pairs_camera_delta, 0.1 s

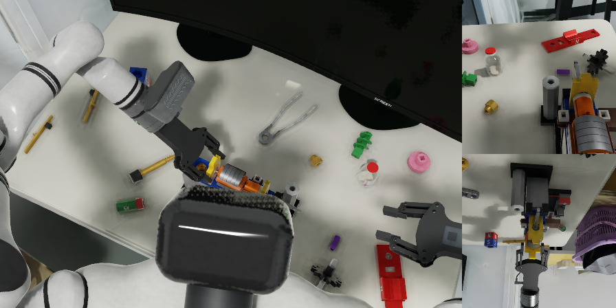R 228 101 704, -87 -18 46, -37 86 -35, 32. L -38 21 923, 63 58 52, -45 82 -37, 47. Camera 981, 0 -42 -91

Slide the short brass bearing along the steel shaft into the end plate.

R: position x=-1 y=-1 z=+4 rotation rx=+2.2 ry=+2.1 rz=-2.9 grip=-1 | L: position x=-10 y=-8 z=-8 grip=-1
